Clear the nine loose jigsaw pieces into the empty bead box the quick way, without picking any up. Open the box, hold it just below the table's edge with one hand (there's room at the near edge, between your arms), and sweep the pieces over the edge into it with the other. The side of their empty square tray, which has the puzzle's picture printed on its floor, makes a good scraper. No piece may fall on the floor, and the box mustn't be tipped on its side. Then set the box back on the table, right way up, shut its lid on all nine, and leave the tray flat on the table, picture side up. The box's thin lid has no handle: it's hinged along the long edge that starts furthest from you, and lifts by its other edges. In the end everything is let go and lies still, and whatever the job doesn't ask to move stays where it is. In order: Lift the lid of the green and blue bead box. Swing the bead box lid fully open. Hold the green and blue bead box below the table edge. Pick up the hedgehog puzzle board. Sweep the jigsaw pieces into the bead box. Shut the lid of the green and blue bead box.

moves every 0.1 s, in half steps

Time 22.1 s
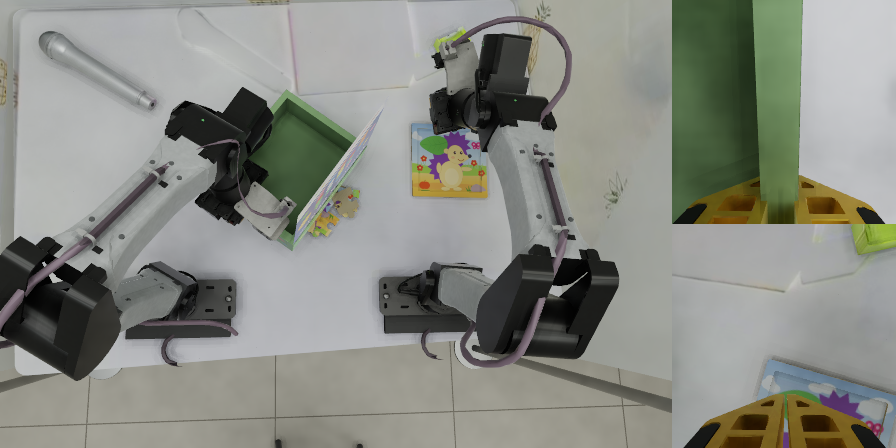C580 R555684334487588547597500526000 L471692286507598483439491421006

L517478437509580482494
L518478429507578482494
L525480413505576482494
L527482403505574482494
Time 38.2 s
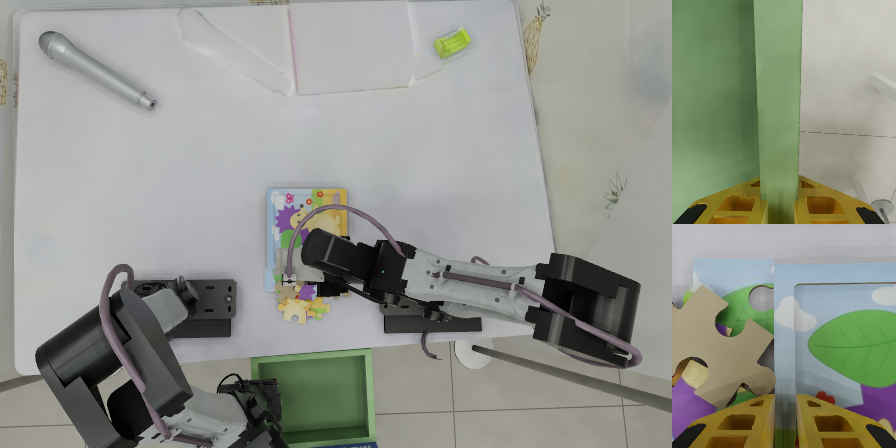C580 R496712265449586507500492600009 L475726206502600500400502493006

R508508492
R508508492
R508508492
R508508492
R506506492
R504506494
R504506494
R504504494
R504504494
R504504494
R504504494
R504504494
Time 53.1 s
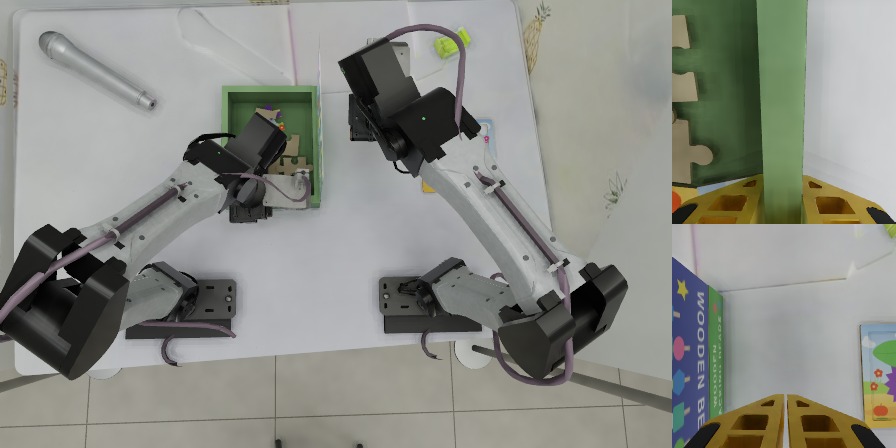C580 R525668323502587549600497500000 L478707295516599503503503400021

L514498503500504494517
L506496494496504496500
L506494494
L504496496
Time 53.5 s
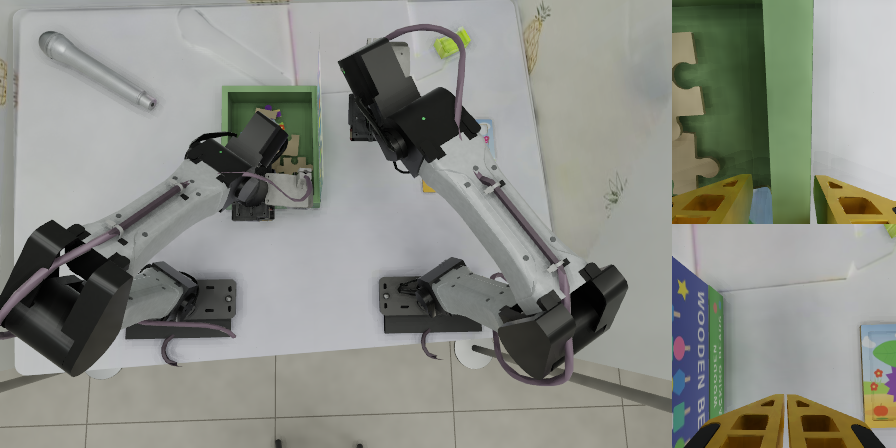C580 R525668323502587549600497500000 L479707295518598503501503400029

L502496498
L502496500
L500494500
L500492500
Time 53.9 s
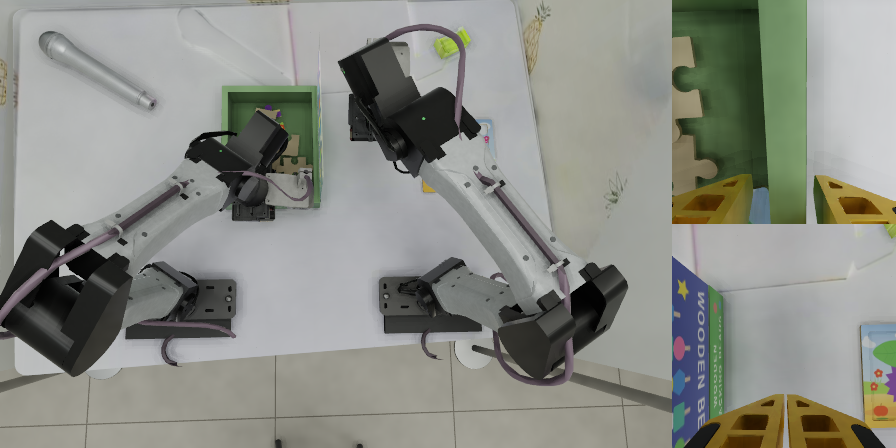C580 R525668323502587549600497500000 L479706295518598502501502400029

L498472500
L496450500
L490426505504496492500
L481414509509492484500
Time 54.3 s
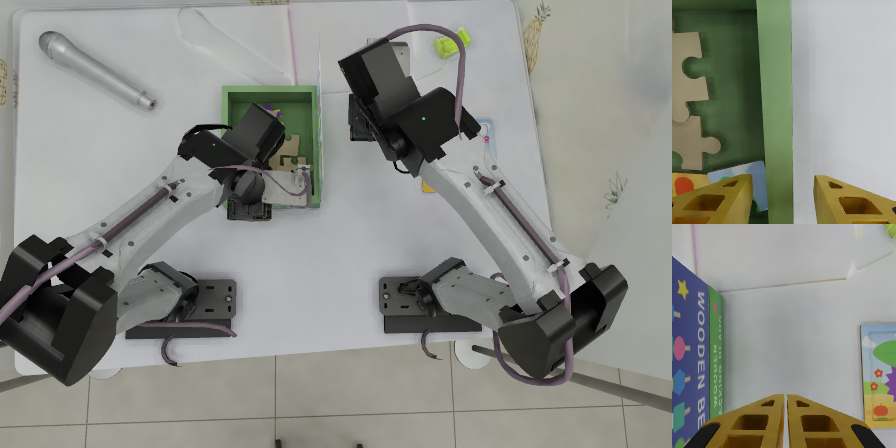C580 R525668323502587549600497500000 L477699294518598500502500400029

R490498499 L453424515510484468500
R480496499 L433438518508478454500
R456492498 L417456516509476444500
R440494499 L418470504507480436500
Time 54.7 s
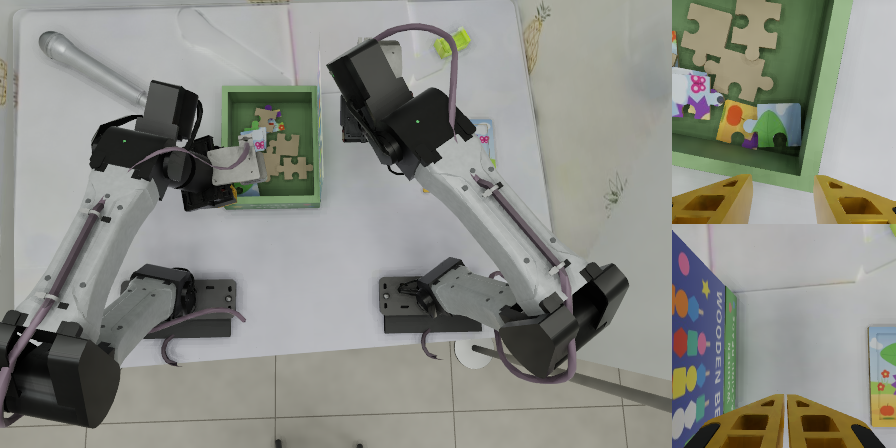C580 R520665322500586550600498503000 L462688299538592511524502403029

R426500502 L424492498512482435500
R422504502496506498500 L436502503520484433500
R418508504498508498500 L446512507528484435500
R416514505498510500500 L449518509531482438500
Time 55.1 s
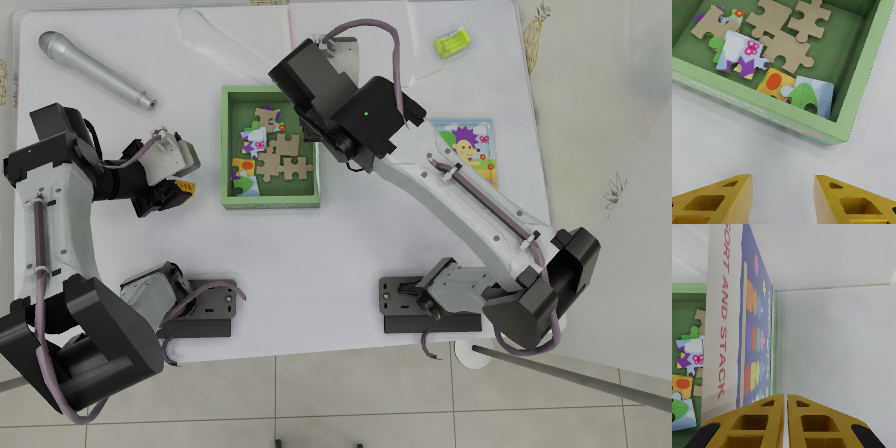C580 R505663322500587550600498504000 L446689301561575526543497410029

R412524505498510500500 L468514508531488452500
R410532505498510498500 L482508507526492463500
R408546505498508498500 L500500502519498477500
R410558505500508498500 L508500496511500487500
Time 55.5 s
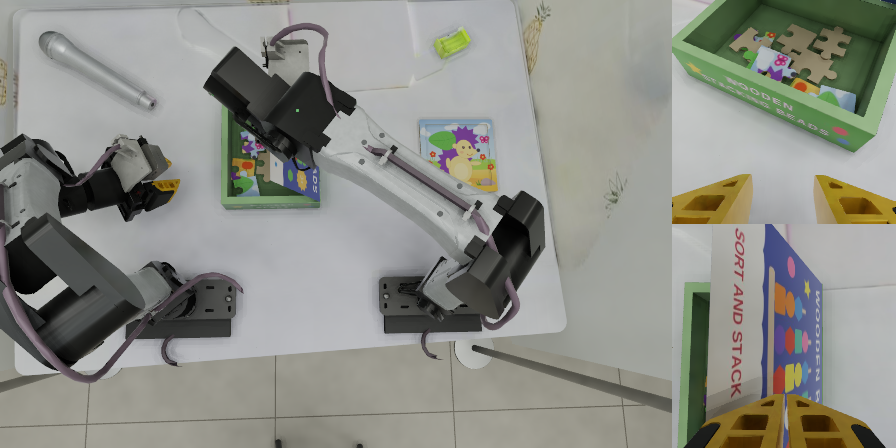C580 R489667321500587549600498504000 L441690303570561538548499412029

R414574505500508498500 L512502493506500492500
R414584505500508498500 L513504491500500492500
R426594506498508496500 L513506489498498492500
R436600505498508496500 L511508489498498494500
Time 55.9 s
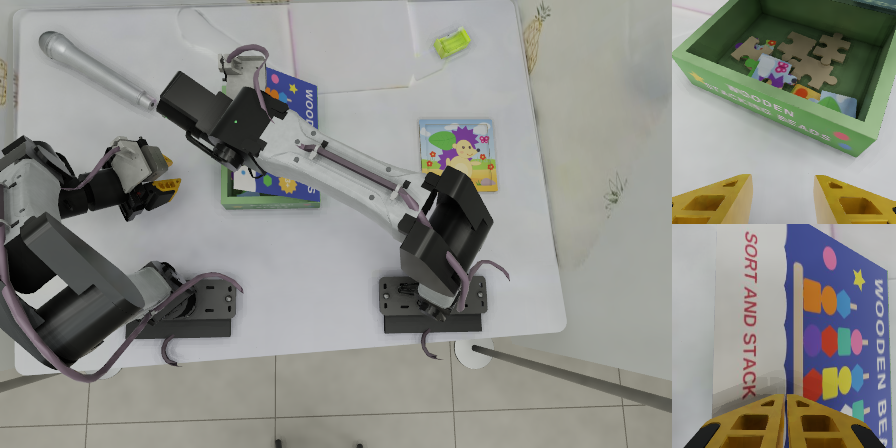C580 R475678321500587549600498503000 L441690303571558539547501412029

R452600505500506496500 L509506490496498494500
R462598504500506496500 L504504494
R478590503498504494500
R492592500496504492500
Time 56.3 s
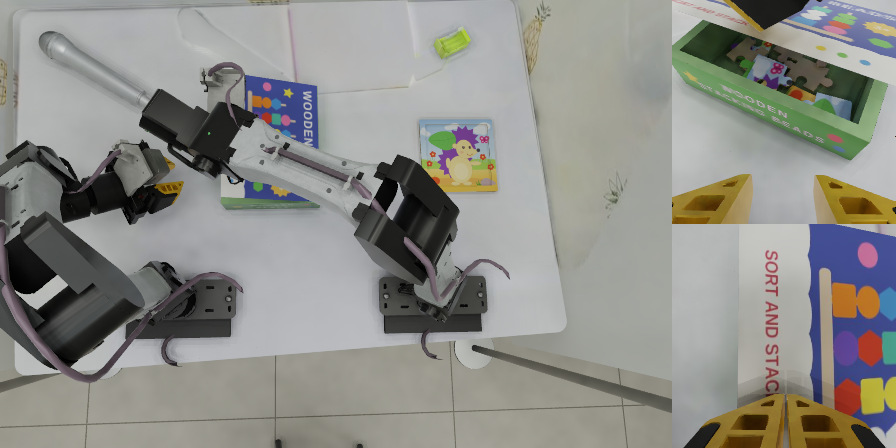C580 R466688323498586551600502501000 L442690302572557539548499412029

R502586496497504490500
R510584493495502488500
R517576491495502488500
R519568491495502488500
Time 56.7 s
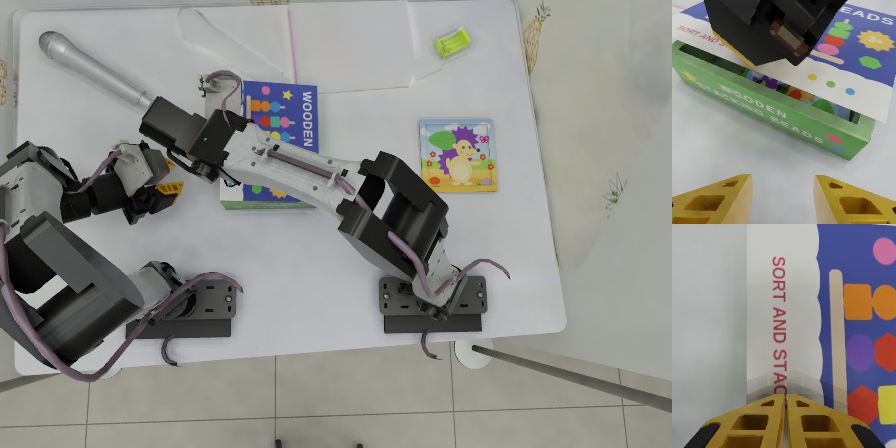C580 R464693323497586551600502501000 L442690302572557539548499412029

R519558491495502488500
R518554493495502488500
R518552493495502488500
R518550493495502488500
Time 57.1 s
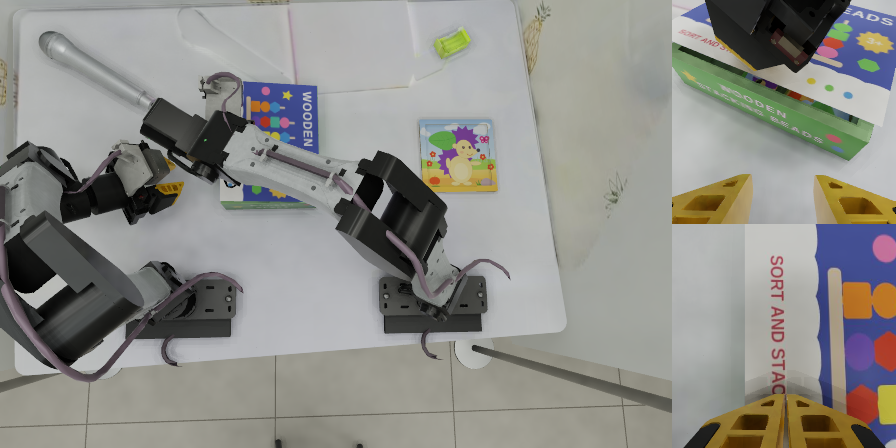C580 R464694323498586551600502501000 L442690302572557538548499412029

R518550493495502488500
R518548493495502488500
R516542493497502490500
R512524495498500494500
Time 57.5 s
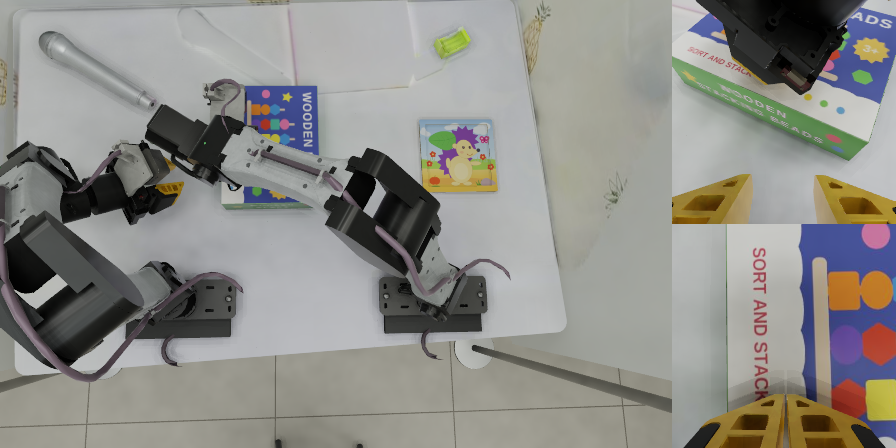C580 R466699322502587549600497500000 L442690302572557538548499412029

R504508498
R504506498
R504506498
R504506498
R504506498
R504506498
R504506498
R504508498
R504506498
R504506498
R506500498
R508492498
R512472497
R516452497
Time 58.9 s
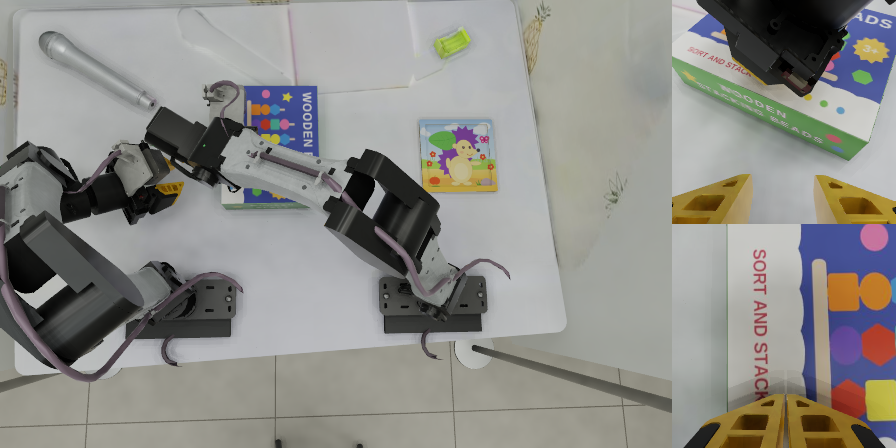C580 R467699322503587550600496500000 L442690302572557538548499412029

R534432496498500502540
R546410498502500506540
R574400502503500510540
R596400501505498512521
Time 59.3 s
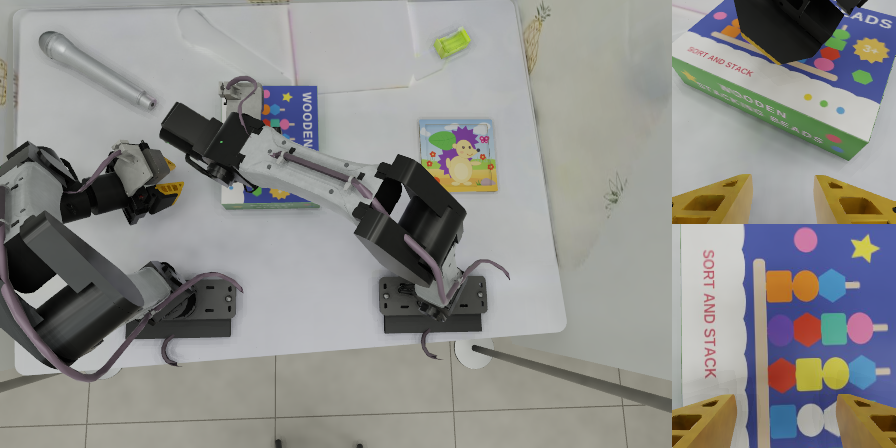C580 R477692320506588548600494499053 L442690302572557538548499412029

R616414498504498508511
R623426493504496506500
R623432491504494506500
R625434491504494506500
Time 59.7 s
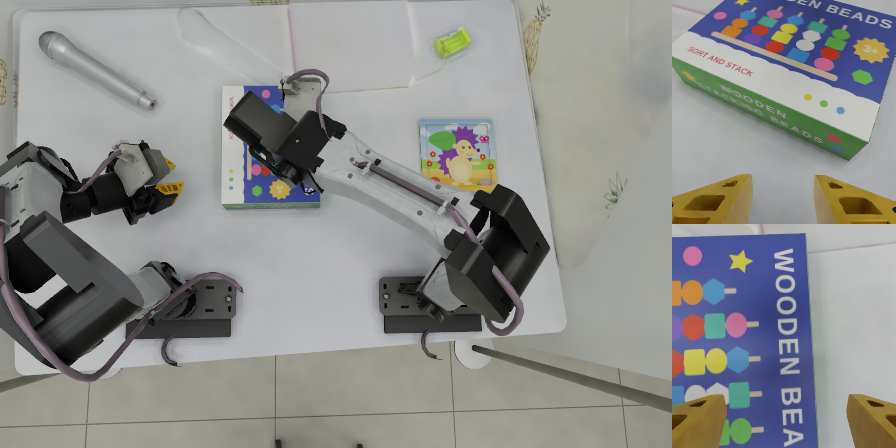C580 R499684318506588548600495497059 L442690302572557538548499412029

R611436492504492506500
R599444491502492504500
R569456492502490504500
R546466492502490502500
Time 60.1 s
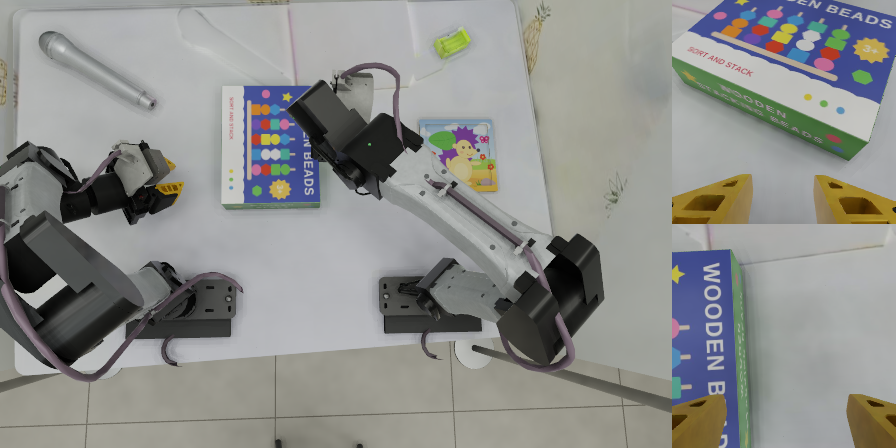C580 R514678317505587549600496496059 L442690302572557538548499412029

R522474495502490502500
R510478497502492502500
R504480498502494504500
R502478498502496504500
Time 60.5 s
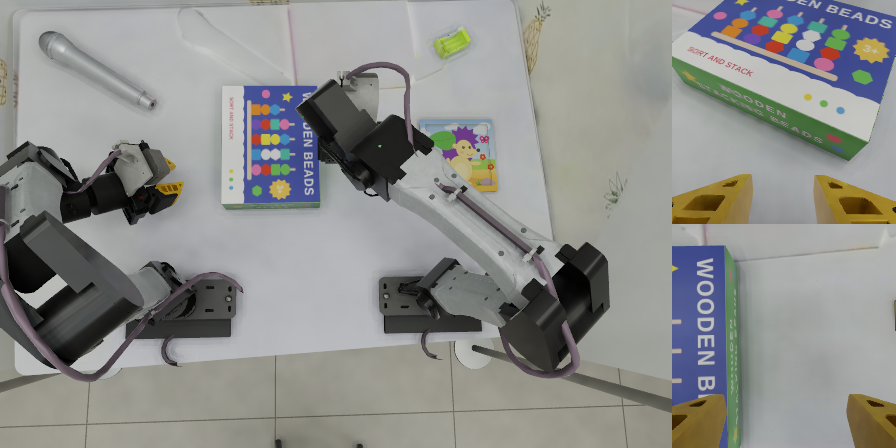C580 R516678317504588548600495500059 L442690302572557538548499412029

R504478498502498504500
R504478500504498506500
R500478502504498506500
R498484502
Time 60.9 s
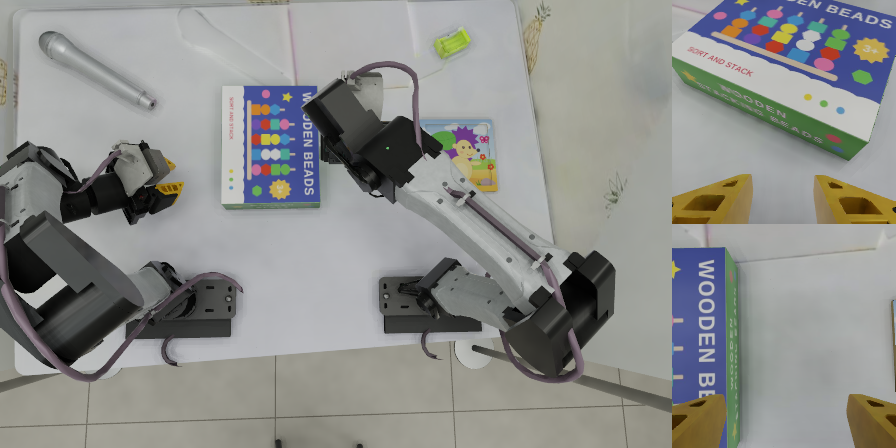C580 R517676316503587548600497500059 L442690302572557538548499412029

R496490502
R498492504
R498492504
R496492506
R496492504
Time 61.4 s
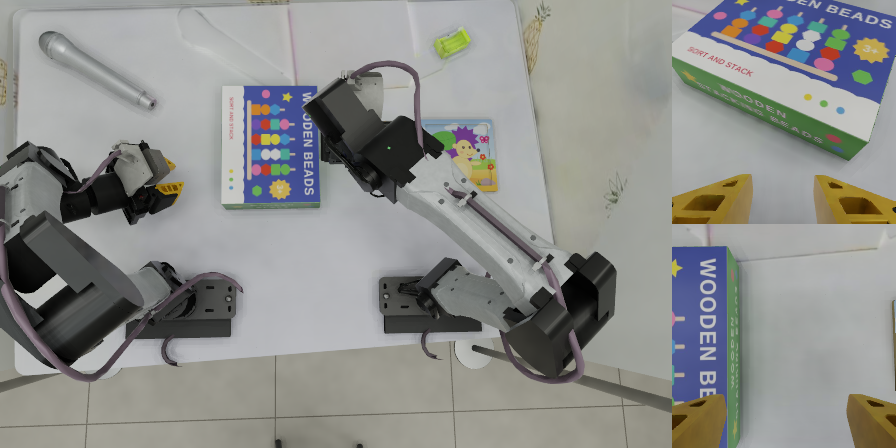C580 R517676316502588548600497501059 L442690302572557538548499412029

R498494504
R498496502
hold
hold
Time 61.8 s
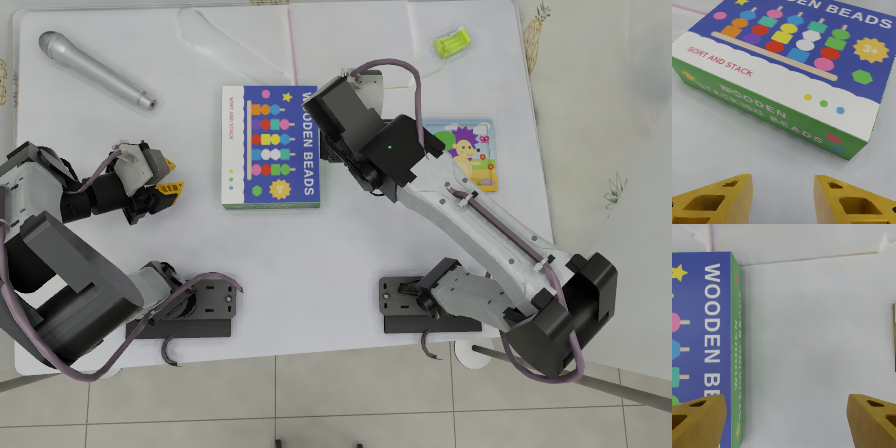C580 R517675316502587549600498501059 L442690302572557538548499412029

hold
hold
hold
hold
